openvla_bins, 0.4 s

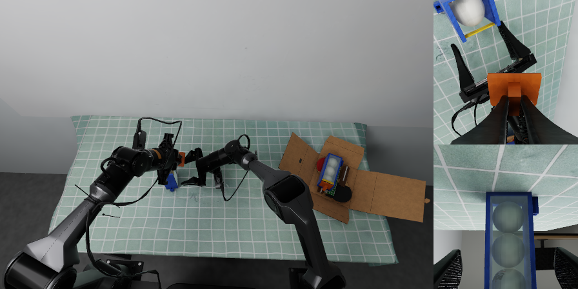R -120 105 903, -85 35 39, 14 87 -48, 78. L -123 46 756, 30 7 95, 12 -99 3, 9. Camera 911, 0 -50 -87

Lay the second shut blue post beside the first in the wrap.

128 128 128 128 128 128 200 129 134 125 91 130 86 0
